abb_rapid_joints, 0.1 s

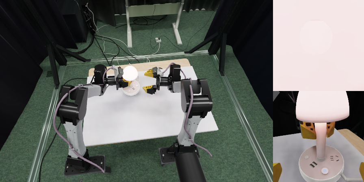R joints -5 112 55 24 -81 -31, 403 -122 145, 23 97 -8, 97 -23 -3, 94. L joints -16 124 71 35 71 15, 426 -31 147, 5 -99 -11, -100 -5 3, 22. Camera -92 -31 850, 52 -4 -85, -11 -99 -3
T_ROB_R: MoveAbsJ [-5.3,112.4,55.4,23.9,-80.5,-31.1], vmax, fine, tool0;
T_ROB_R: g_MoveTo 94.0;
T_ROB_L: MoveAbsJ [-15.6,124.1,71.4,34.6,70.7,15.0], vmax, fine, tool0;
T_ROB_L: g_MoveTo 21.9;

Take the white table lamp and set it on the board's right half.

T_ROB_L: MoveAbsJ [-15.5,122.9,72.3,33.8,73.8,15.6], vmax, fine, tool0;
T_ROB_L: g_MoveTo 0.0;
